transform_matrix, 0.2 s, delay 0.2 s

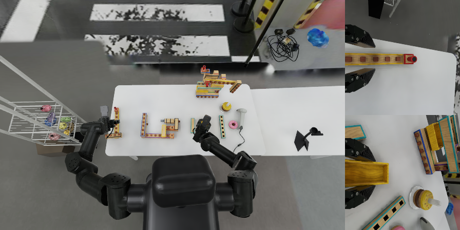R 496 -238 37, 62 -35 -71, -49 -87 0, 52. L 511 478 56, 45 4 -89, 8 -100 0, 48. Camera 47 22 1337, 37 0 -93, -2 -100 -1
right matrix: 0.614 -0.493 0.617 0.496 -0.349 -0.870 -0.348 -0.238 0.708 -0.002 -0.706 0.037; gripper: 0.052
left matrix: 0.887 0.076 0.455 0.511 0.067 -0.997 0.037 0.478 0.456 -0.003 -0.890 0.056; gripper: 0.048

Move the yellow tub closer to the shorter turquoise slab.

right matrix: 0.614 -0.492 0.617 0.496 -0.348 -0.870 -0.348 -0.238 0.708 -0.001 -0.706 0.037; gripper: 0.011
left matrix: 0.886 0.078 0.456 0.517 0.068 -0.997 0.037 0.477 0.458 -0.002 -0.889 0.046; gripper: 0.050
